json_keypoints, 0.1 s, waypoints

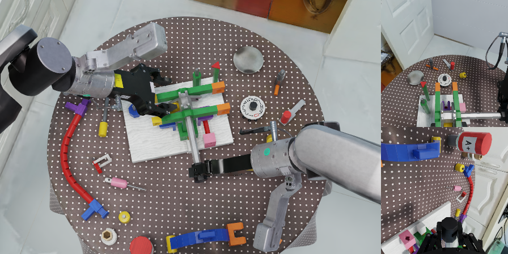R 357 -12 125, -1 72 -70, -19 68 71, 24. L 483 63 187, 17 -68 -71, -97 -26 1, 44. Camera 123 -6 1075, 32 2 -95, 6 -100 0
{"right": {"points": [358.2, -97.9, 208.2, 361.0, -26.9, 109.1, 352.6, 3.1, 140.1]}, "left": {"points": [462.1, 144.4, 272.5, 451.6, 54.2, 187.6, 513.8, 70.8, 186.7]}}

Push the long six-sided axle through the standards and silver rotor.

{"right": {"points": [363.9, -98.8, 209.8, 363.2, -19.5, 119.1, 359.2, -5.9, 133.2]}, "left": {"points": [462.9, 144.6, 272.4, 451.8, 54.4, 187.6, 514.6, 71.1, 186.5]}}
